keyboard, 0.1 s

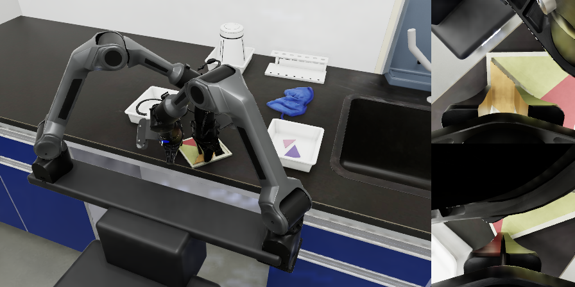R -119 709 898, 9 81 57, -7 58 -81, 0. L -32 709 843, -1 100 0, -46 0 89, 28. Camera 730, 0 62 78, 100 0 0

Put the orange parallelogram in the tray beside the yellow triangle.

L> x4
